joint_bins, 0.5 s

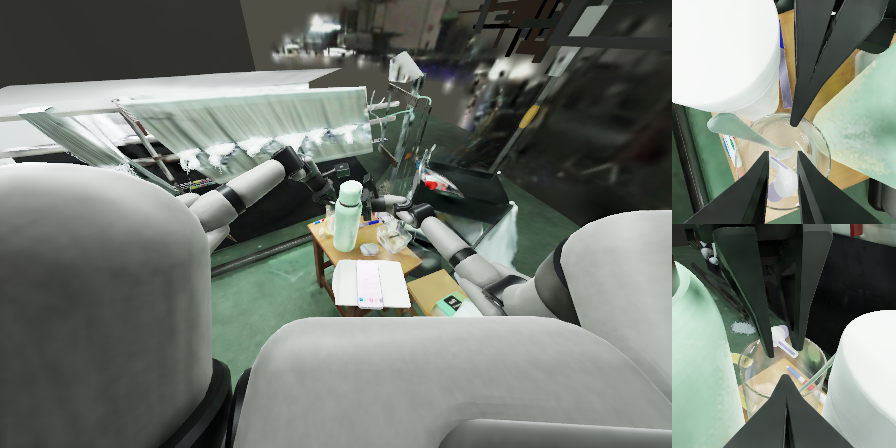R joints -15 24 -20 -92 17 5 -61, 577 8 130, 18 96 -21, 98 -18 2, 0. L joints -42 33 -37 -96 2 40 -67, 582 49 140, 8 -55 -83, -99 -15 0, 18. Torso joints 300. Base. Camera 63 57 556, 70 -2 -71, -1 -100 2

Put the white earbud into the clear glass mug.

128 128 128 128 128 128 128 0 132 126 127 132 125 123 130 43 128 128 128 128
